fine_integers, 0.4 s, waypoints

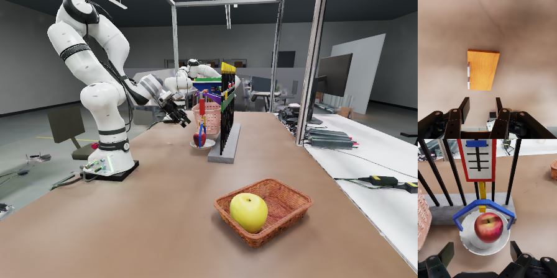R 276 -233 173, 71 -4 -70, -5 -100 0, 88. L 362 668 128, -56 -12 -82, 14 -99 4, 46. Camera 556 -1301 454, -14 94 -32, 99 14 0
27579,-23311,17318,28798,-692,12029,8763,36163,66769,12826,29117,1809,-9159,4551

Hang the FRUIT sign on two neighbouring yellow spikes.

27578,-23313,17316,28800,-694,12030,8780,35729,69756,9201,30354,-277,-8171,4567
